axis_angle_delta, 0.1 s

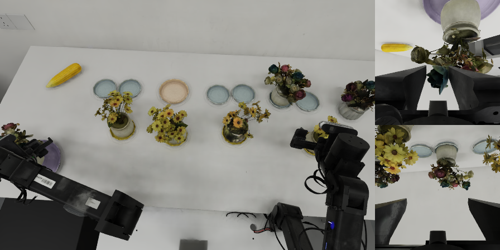R 230 -354 266, 83 -18 -53, 21 98 0, 87. L 153 550 206, 57 55 -61, -71 70 -3, 31. Camera -87 22 889, 46 2 -89, 5 -100 0

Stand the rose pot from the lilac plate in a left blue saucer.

right position: 0.0 0.0 0.0; rotation: 0.42 0.91 0.01 0.1; gripper: 8.8
left position: 0.0 0.3 0.6; rotation: 0.93 -0.26 0.27 1.6; gripper: 0.0
